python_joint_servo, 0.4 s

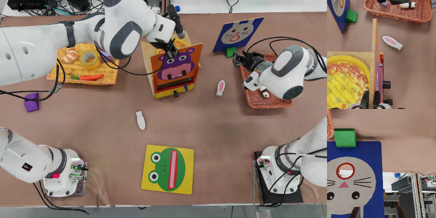R joints 54 -20 -37 -155 -156 156 -30, 479 -342 249, 84 24 -49, -27 96 0, 44. L joints -31 2 -23 -115 -17 145 33, 393 -26 380, 16 -50 -85, -96 -28 -1, 5. Camera -98 23 1034, 35 0 -94, -1 -100 -1
right.servo_j([0.946, -0.346, -0.644, -2.703, -2.722, 2.730, -0.516])
right.gripper.move(0.044)
left.servo_j([-0.542, 0.033, -0.400, -2.001, -0.288, 2.537, 0.570])
left.gripper.move(0.005)

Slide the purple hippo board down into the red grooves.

right.gripper.move(0.045)
left.servo_j([-0.547, 0.102, -0.409, -2.028, -0.289, 2.619, 0.588])
left.gripper.move(0.000)
